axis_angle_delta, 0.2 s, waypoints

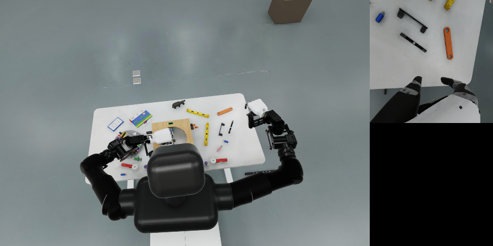R 489 -445 171, 29 23 -93, 93 15 33, 31, tips -3 139 200, -2 174 212, -19 118 166, -41 123 160, -62 131 156. L 369 13 68, -1 -54 -84, 15 -83 53, 15, tips 13 122 200, 15 159 215, 27 115 170, 49 119 164, 70 124 158. Camera -108 -35 1151, 49 -3 -87, -8 -100 -1

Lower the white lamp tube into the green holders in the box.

right position: 0.0 0.0 0.0; gripper: 3.0; thumb: 0.0 0.0 0.0; index: 0.0 0.0 0.0
left position: 0.0 0.0 -0.6; rotation: 0.75 -0.66 0.11 0.1; gripper: 0.0; index: 0.0 0.0 0.0
